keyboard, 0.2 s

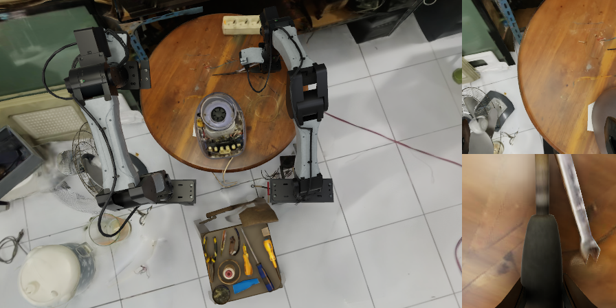R 115 1088 523, -11 99 -3, -11 2 99, 23. L -273 798 371, 0 88 48, 100 0 1, 98. Camera 1104, 0 98 19, 100 0 0

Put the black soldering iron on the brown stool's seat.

R> r4 x14 L> x1
